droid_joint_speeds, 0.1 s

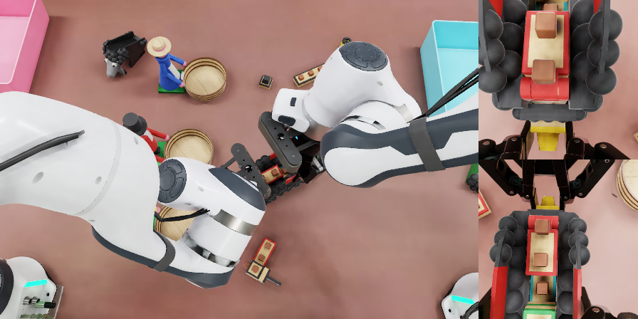R joints -3 16 55 -137 4 151 -73, 287 -86 121, -13 22 -97, 85 52 1, 73. L joints -59 33 -20 -115 -127 199 118, 230 11 51, 20 -33 -92, -86 -51 0, 31. Camera -4 -1 896, 36 3 -93, 3 -100 -2

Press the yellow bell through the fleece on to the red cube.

[-0.01, 0.00, 0.00, 0.00, 0.01, -0.01, -0.01, 0.63, -0.04, 0.00, 0.04, 0.01, 0.02, -0.01, -0.03, 1.00]
